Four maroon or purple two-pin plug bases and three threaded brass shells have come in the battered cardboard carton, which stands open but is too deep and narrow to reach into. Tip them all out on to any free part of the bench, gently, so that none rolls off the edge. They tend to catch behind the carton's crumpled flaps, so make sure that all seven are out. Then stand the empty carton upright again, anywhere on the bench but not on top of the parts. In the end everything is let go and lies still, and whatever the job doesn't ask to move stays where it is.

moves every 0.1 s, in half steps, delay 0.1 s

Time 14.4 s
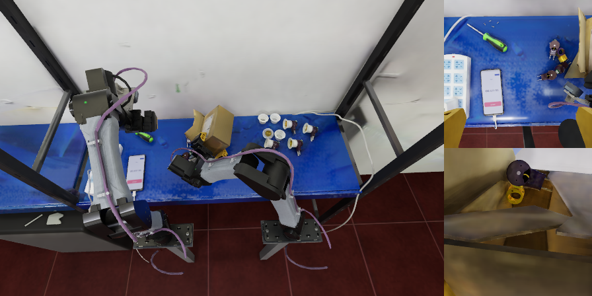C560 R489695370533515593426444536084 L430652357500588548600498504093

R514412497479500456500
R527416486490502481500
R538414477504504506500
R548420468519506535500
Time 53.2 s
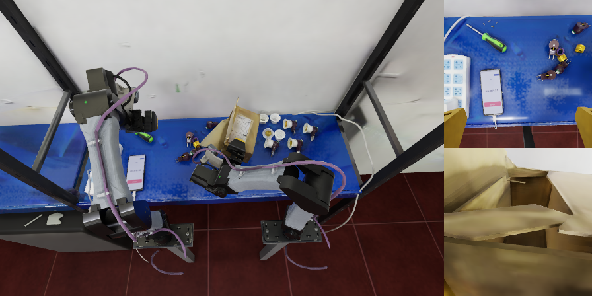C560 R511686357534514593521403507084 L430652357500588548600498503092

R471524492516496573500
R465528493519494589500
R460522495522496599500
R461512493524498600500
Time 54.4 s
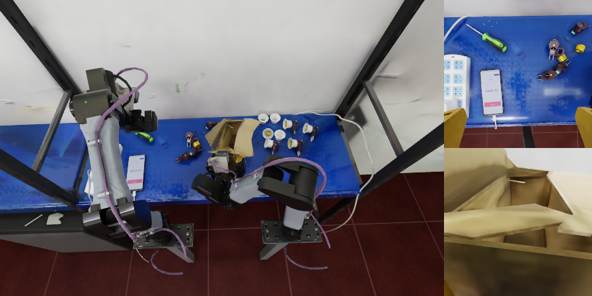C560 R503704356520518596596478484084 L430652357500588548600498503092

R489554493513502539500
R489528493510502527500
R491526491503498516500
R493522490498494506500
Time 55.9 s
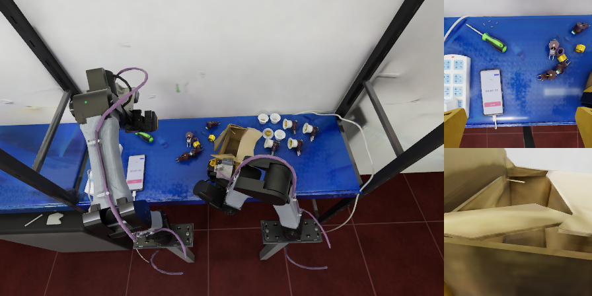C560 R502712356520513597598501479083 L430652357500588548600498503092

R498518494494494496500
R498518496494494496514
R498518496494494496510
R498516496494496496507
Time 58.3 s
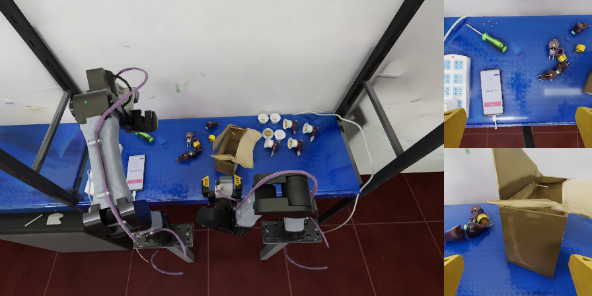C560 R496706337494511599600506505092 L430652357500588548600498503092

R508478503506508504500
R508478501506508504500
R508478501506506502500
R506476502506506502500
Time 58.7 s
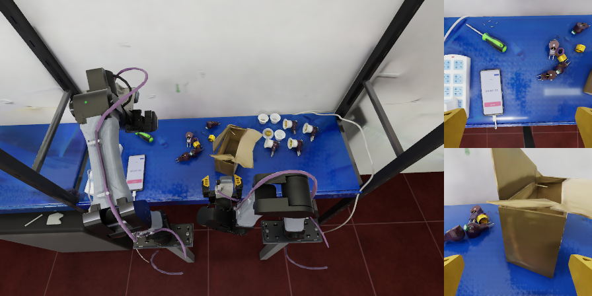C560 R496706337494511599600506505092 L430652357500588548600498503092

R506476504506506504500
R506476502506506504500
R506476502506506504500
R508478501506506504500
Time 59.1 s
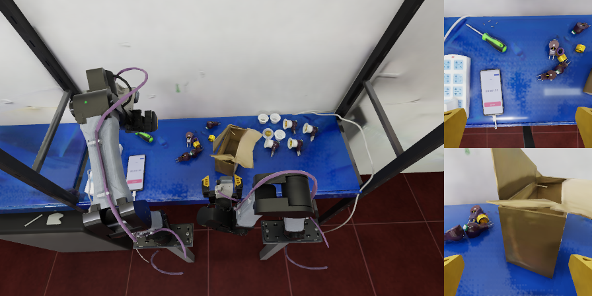C560 R496706337494510599600506505092 L430652357500588548600498503092

R506478502506506504500
R506478502506506504500
R506478504506506504500
R508478503506506504500
R508478501506506504500
R508480503506508502500
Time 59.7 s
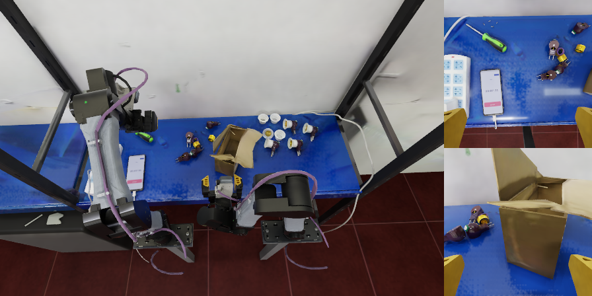C560 R496705337494510599600506505092 L430652357500588548600498503092

R508480503506508502500
R508480501506508502500
R508478501506508502500
R506478502506506502500
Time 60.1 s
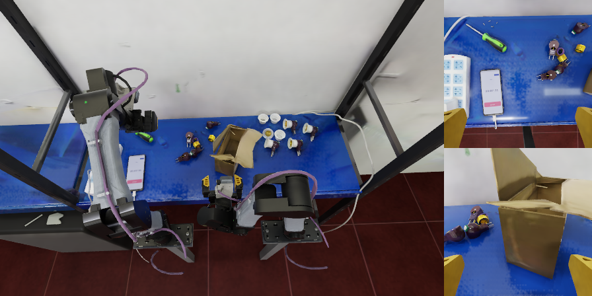C560 R496706337494510599600506505092 L430652357500588548600498503092

R504476502506506504500
R502476502506506504500
R502476502506506506500
R502476502506506506500
R502476502506506506500
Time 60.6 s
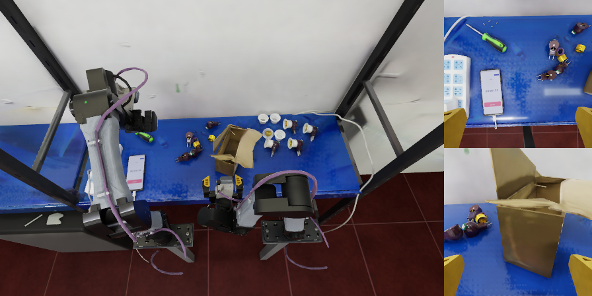C560 R496706337495510599600505505092 L430652357500588548600498503092

R504476502506506504500
R504476504506506504500
R504476502506506504500
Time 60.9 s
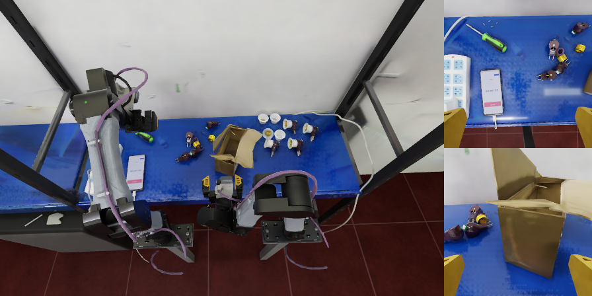C560 R496706337495510599600505505092 L430652357500588548600498503092

done
